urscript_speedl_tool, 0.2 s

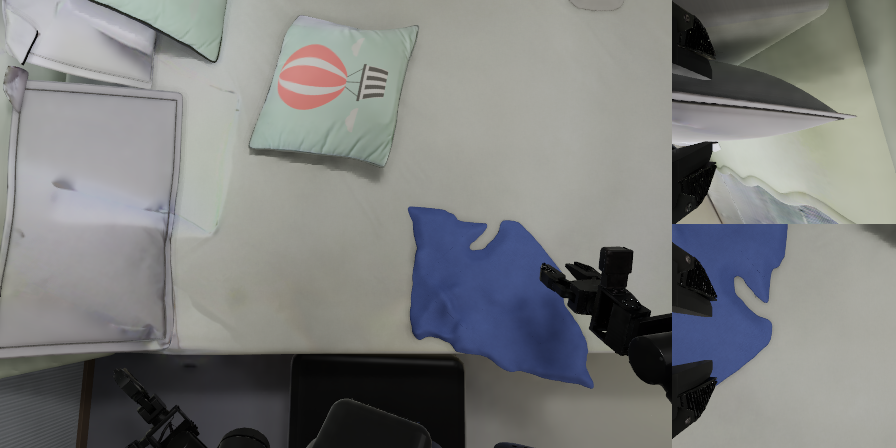R 414 1123 73, -13 86 50, 99 12 4, 40. L -687 1257 -186, -65 -20 74, 38 -92 8, 57. Camera 1337, -8 98 16, 100 8 0

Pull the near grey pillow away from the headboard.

speedl(in_tool([0.000, 0.000, 0.000, 0.00, 0.00, 0.00]), a=5) # right
rq_move(129) # right
speedl(in_tool([0.011, -0.010, 0.029, 0.00, 0.00, 0.00]), a=5) # left
rq_move(76) # left
